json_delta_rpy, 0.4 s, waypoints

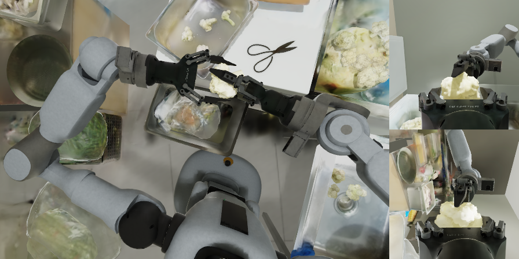R 404 162 450, 12 99 -9, 1 9 100, 81. L 402 122 452, 18 -98 -9, -98 -18 -1, 80. Camera 285 103 1019, -2 11 -99, 33 -94 -11

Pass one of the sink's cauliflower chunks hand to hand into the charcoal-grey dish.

{"right": {"position": {"x": -0.5, "y": 0.7, "z": -0.3}, "rotation": {"roll": 0.0, "pitch": 0.2, "yaw": 0.0}, "grip": 0.69}, "left": {"position": {"x": -0.1, "y": 0.0, "z": -0.1}, "rotation": {"roll": 0.1, "pitch": 0.2, "yaw": 0.5}, "grip": 0.56}}
